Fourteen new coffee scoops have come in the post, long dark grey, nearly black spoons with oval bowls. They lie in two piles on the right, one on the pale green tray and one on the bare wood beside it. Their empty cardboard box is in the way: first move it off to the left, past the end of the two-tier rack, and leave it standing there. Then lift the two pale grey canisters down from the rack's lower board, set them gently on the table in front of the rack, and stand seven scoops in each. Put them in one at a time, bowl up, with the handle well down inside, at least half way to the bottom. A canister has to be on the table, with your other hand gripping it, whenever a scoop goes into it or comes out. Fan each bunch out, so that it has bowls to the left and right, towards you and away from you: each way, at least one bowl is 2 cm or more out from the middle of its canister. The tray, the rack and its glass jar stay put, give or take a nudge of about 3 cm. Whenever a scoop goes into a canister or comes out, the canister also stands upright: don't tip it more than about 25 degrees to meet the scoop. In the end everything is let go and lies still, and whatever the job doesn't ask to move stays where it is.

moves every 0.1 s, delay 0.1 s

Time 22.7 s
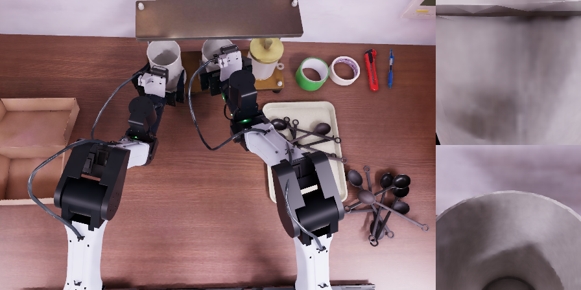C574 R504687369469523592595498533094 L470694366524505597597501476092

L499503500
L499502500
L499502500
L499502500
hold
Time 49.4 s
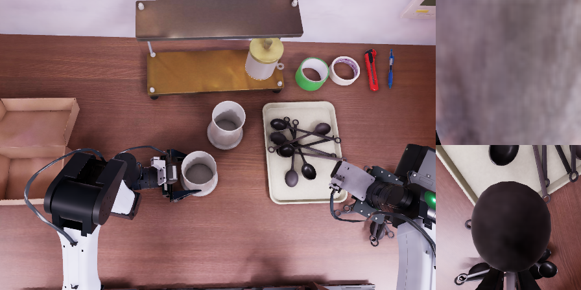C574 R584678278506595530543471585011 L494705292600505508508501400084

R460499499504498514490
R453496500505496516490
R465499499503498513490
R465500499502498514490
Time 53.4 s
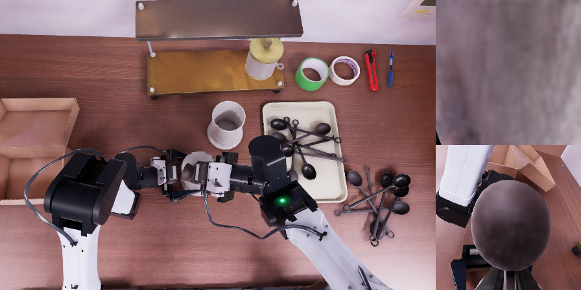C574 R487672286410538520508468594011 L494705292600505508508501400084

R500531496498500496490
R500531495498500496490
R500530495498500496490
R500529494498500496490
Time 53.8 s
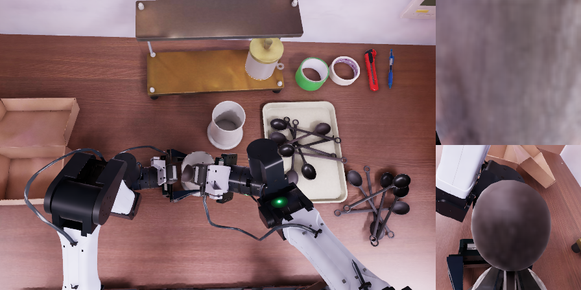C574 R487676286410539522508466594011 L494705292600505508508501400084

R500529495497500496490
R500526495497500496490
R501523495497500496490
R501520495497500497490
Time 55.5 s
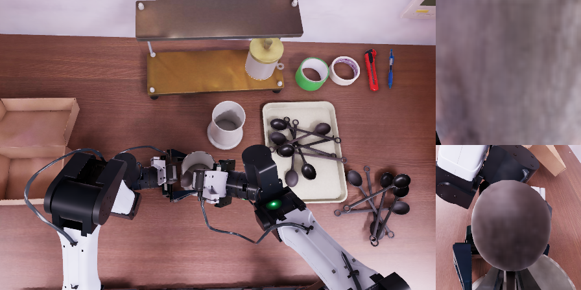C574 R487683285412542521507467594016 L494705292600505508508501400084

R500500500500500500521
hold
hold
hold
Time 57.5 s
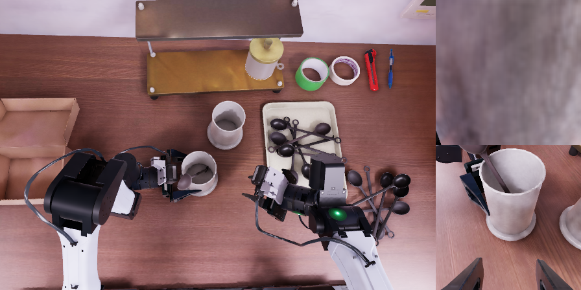C574 R522683279425559531538499593041 L494705292600505508508501400084

R536491512489522498500
R536491511490522498500
R537491511490522498500
R537492510489522498493
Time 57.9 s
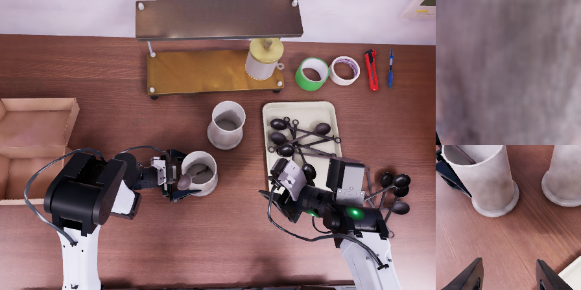C574 R533684280434566536557512581041 L494705292600505508508501400084

R537493511489522498493
R538495511489522498494
R538497509488522498500
R539497508488523498500
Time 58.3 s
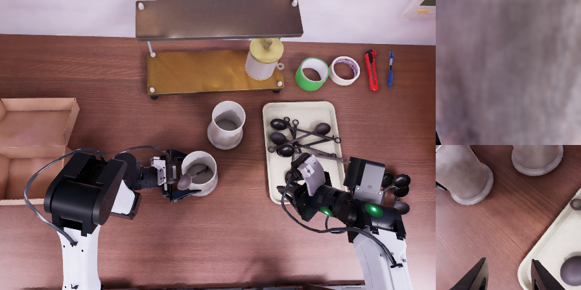C574 R544685281444573539573522564034 L494705292600505508508501400084

R539496509488523498500
R540496509488523499500
R540497508488523499500
R540498507488523498500
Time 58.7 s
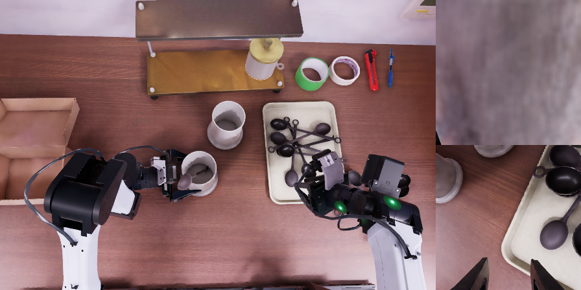C574 R556687282454580538587531539033 L494705292600505508508501400084

R539497507488524498500
R540497507488524498500
R541498506488524498500
R542498506488524498500
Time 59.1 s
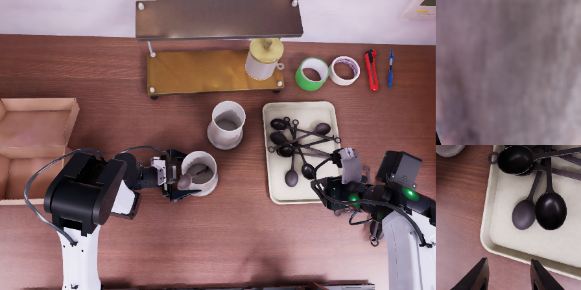C574 R567689283463586535593534514033 L494705292600505508508501400084

R542498505488525498500
R542498505488525498500
R542498504488525498500
R542499504488525498500
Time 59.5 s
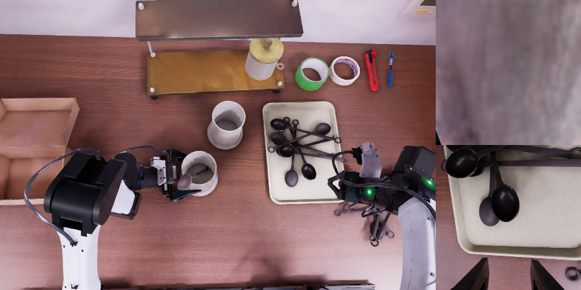C574 R578691283471591531594533491033 L494705292600505508508501400084

R543499504487525498500
R543499503487525497500
R543499503488525497500
R544499502488526497500
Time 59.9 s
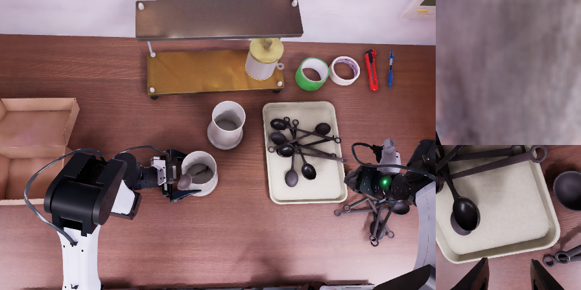C574 R589693284477595523589530465033 L494705292600505508508501400084

R544499502488526497500
R544499502487526496500
R544499501487526496500
R545499501487526496500
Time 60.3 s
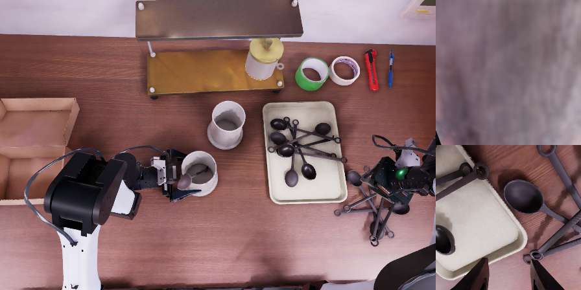C574 R602695285482598512576522439033 L494705292600505508508501400084

R544499500488525496500
R534498499492519496500
R530498499493517496500
R528496499493515497500
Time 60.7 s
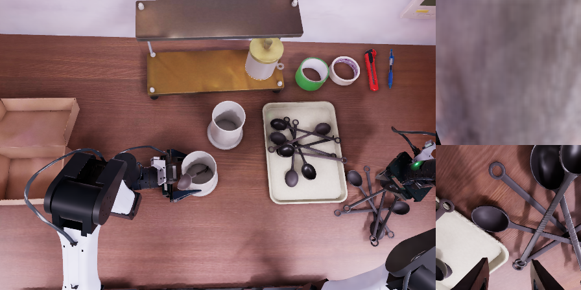C574 R610696285484599505564514425033 L494705292600505508508501400084

R528497500493515497500
R526498498494514497500
R519497498496510496500
R517496498497509497500
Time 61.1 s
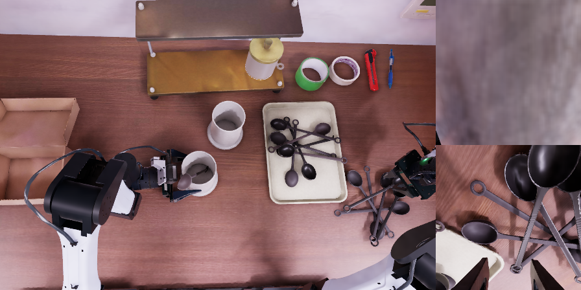C574 R617697285485599500554508416033 L494705292600505508508501400084

R517496498497508497500
R518497498496508497500
R518497497496509498500
R518497497496509498500
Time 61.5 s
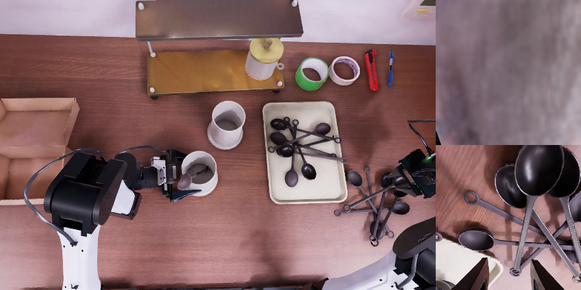C574 R619697286486599498551505414033 L494705292600505508508501400084

R517496498497508497500
R514496497498506497500
R511496497499504498500
R509496497499503498500
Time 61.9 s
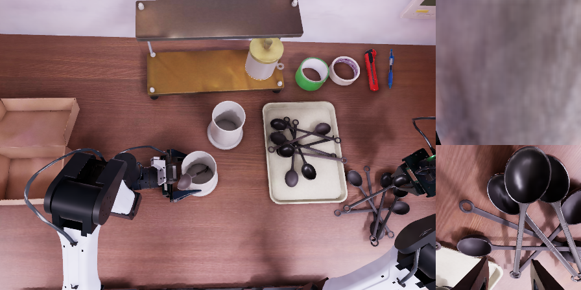C574 R621697286486599496546503412033 L494705292600505508508501400084

R509496497499503498500
R509496497499503498500
R509496497499503498500
R508496497
R504498498
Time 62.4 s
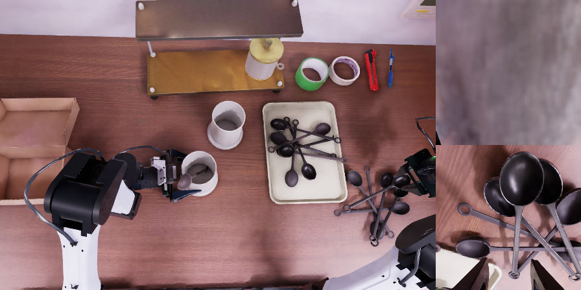C574 R623697285487599496545502411033 L494705292600505508508501400084

R502499499
hold
hold
R501513499
R501524497
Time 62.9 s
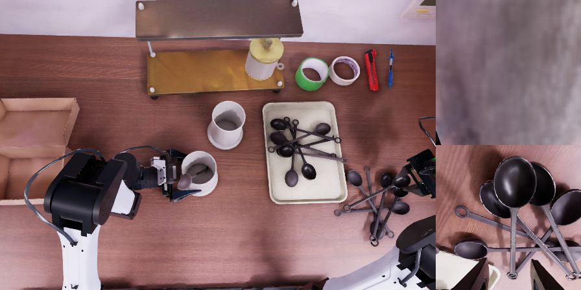C574 R624696285488599496544501410033 L494705292600505508508501400084

R500531494
R496530491498500503500
R496525493
R496521495
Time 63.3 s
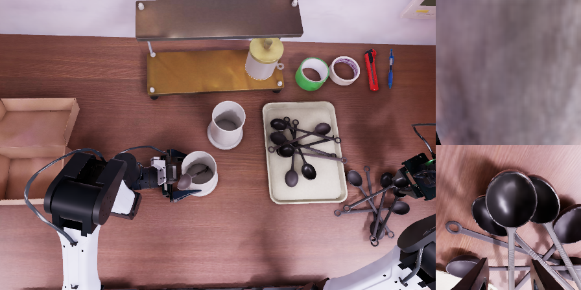C574 R625704284489599496543501410033 L494705292600505508508501400084

R495518496
R495517496
R495516496
R495515496
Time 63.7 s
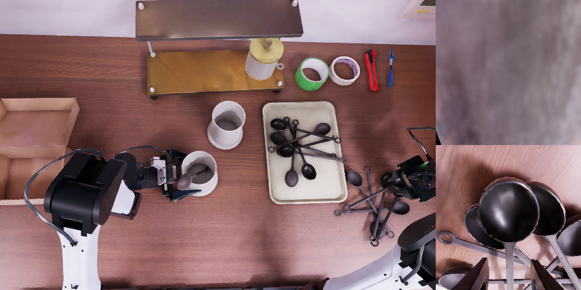C574 R625708284489599496543501410033 L494705292600505508508501400084

R495514496
R495513496
R495512497
R494509497
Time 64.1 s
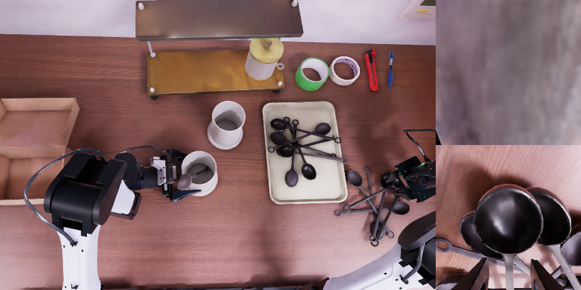C574 R625711284489599496543501410033 L494705292600505508508501400084

R494508497
R494507497
R494507497
R495506497
R495506497
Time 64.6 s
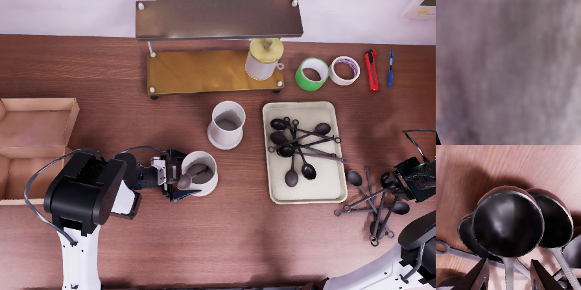C574 R625712284488599496543501410033 L494705292600505508508501400084

R495504498
R497503499
R498501501
hold
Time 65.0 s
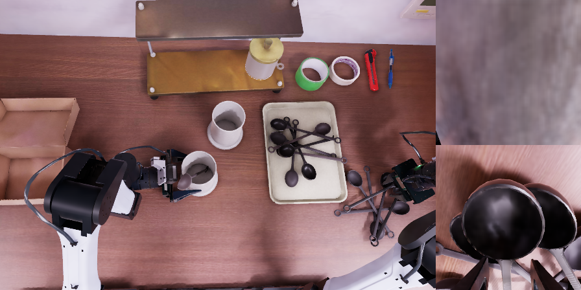C574 R624713283487599495543501410033 L494705292600505508508501400084

hold
R499500501500500500467
R500500500500500500467
R500500500500500500489
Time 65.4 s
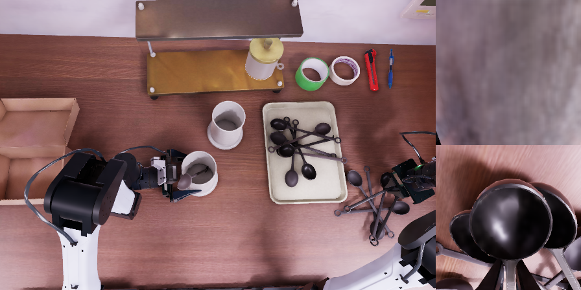C574 R624713283487599495543501410011 L494705292600505508508501400084

R500500500500500500489
R500500500500500500489
R501496501
R502493502
R503487503
R504480505
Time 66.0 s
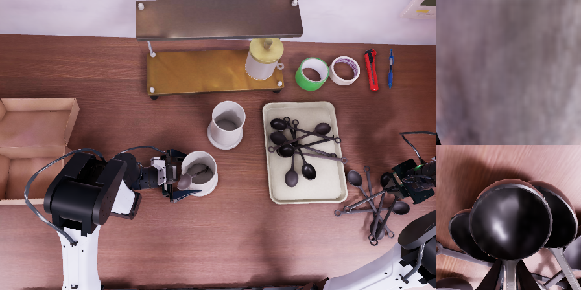C574 R624712283487599494543501410011 L494705292600505508508501400084

R505471506
R505465505
R504462504503500497490
R504459504503500496490
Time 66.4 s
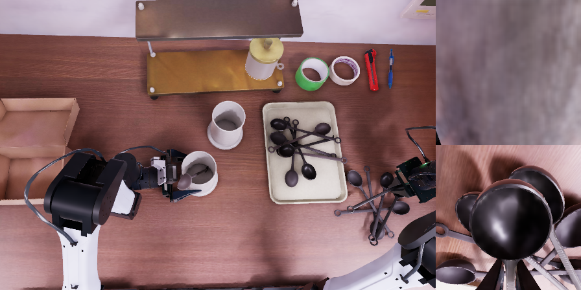C574 R623707282485598492543500410011 L494705292600505508508501400084

R505466504504500496490
R507471506505500495490
R505477506505500495490
R504479505505500496490
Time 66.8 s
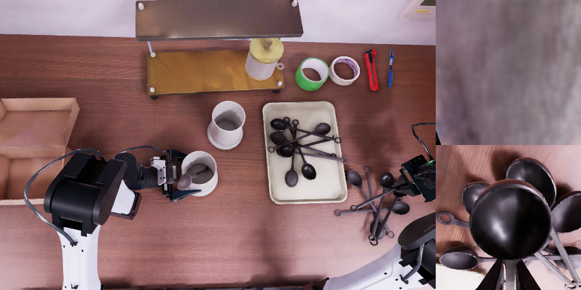C574 R623703282484598491543499410011 L494705292600505508508501400084

R504479504505500496490
R505479504505500496490
R504481504504500496490
R503488503502500497490
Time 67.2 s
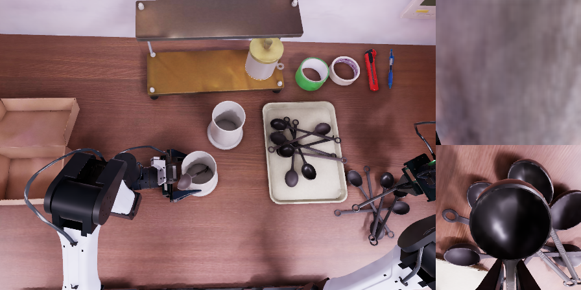C574 R624698283487599495543501410011 L494705292600505508508501400084

R501496501
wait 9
R500502499
R489498500503496500490
R478494501506492499490
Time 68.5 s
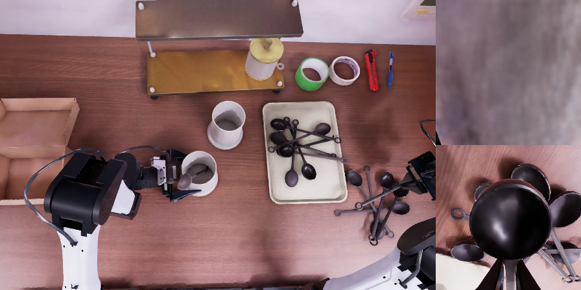C574 R624697283488599496543501410011 L494705292600505508508501400084

R464489502509487499490
R456483505512483498490
R461484505511485499490
R460487504511484500490
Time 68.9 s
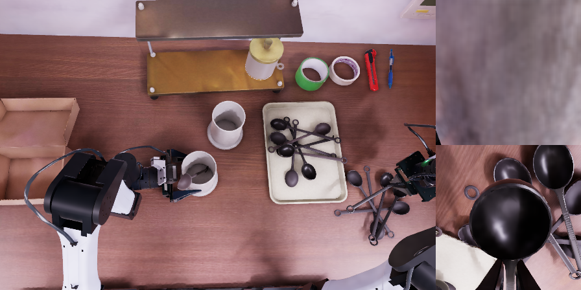C574 R614693285493600504555507417011 L494705292600505508508501400084

R458490503512483500490
R461492502510484501490
R459489503511484501490
R458489504512483500490
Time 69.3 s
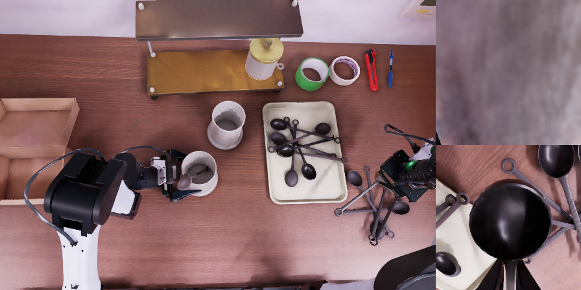C574 R603689286494599514567514427011 L494705292600505508508501400084

R461492502510484501490
R460490503511483501490
R458491503511483501490
R462493501509484502490
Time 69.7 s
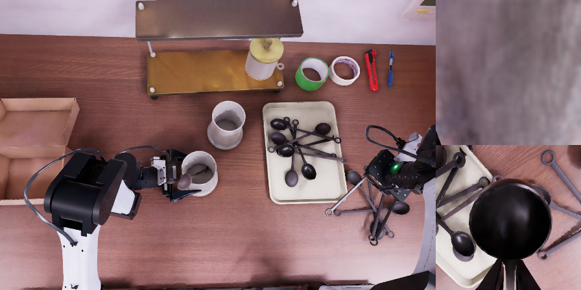C574 R592684288493597524578520440011 L494705292600505508508501400084

R460491502510484502490
R459491502511483502490
R462494501510484502490
R461492501511483502490
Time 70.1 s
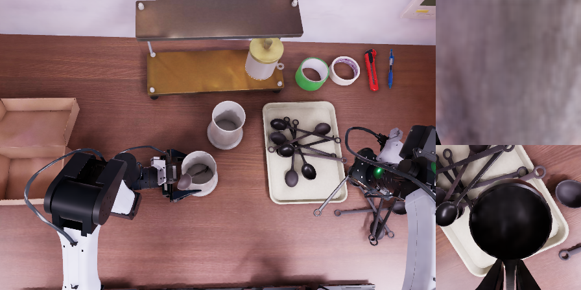C574 R582681289490594532585525454011 L494705292600505508508501400084

R458492501511482502490
R462494500509484502490
R461493501509484502490
R458493501510483502490
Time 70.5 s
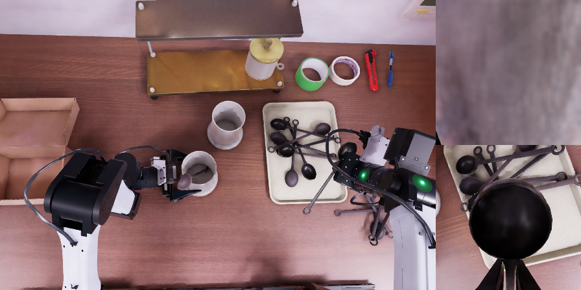C574 R570676291485589542592528472011 L494705292600505508508501400084

R463495500508484502490
R462494499509484503490
R460493500510482502490
R464496498508484503490
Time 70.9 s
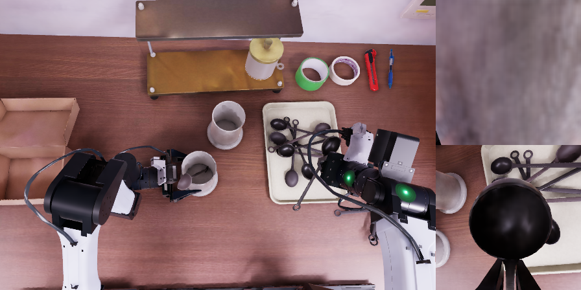C574 R560672292479585548595530488011 L494705292600505508508501400084

R462494498509484503490
R459494498510482503490
R464496497508484502490
R463495497508484502490
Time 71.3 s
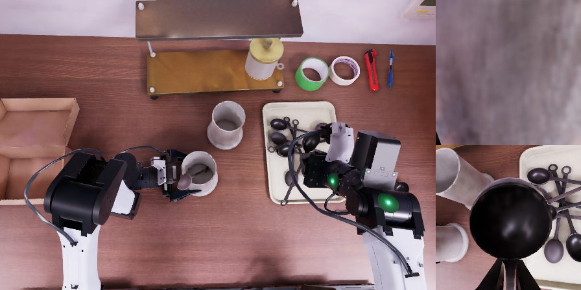C574 R549668294471579554595531507011 L494705292600505508508501400084

R460494498510482502490
R465496497508484502490
R464496496508484503490
R461495497509482503490
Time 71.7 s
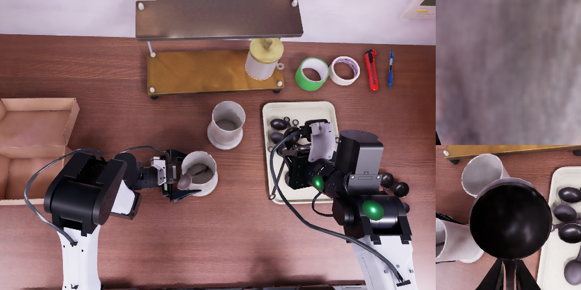C574 R539664295462573557592529525011 L494705292600505508508501400084

R466497495507484503490
R464496495508483502490
R460494496510482502490
R466496495508484502490
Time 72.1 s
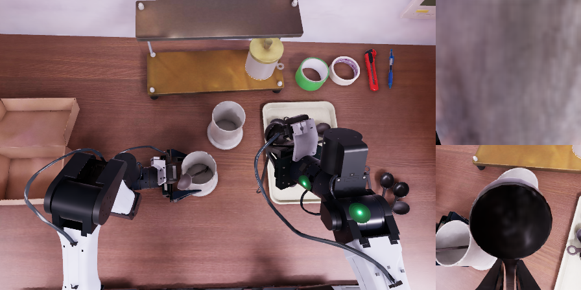C574 R528660296452565558587527542011 L494705292600505508508501400084

R466498494507484502490
R462497496509482503490
R466499496507484502490
R465502495506483502490
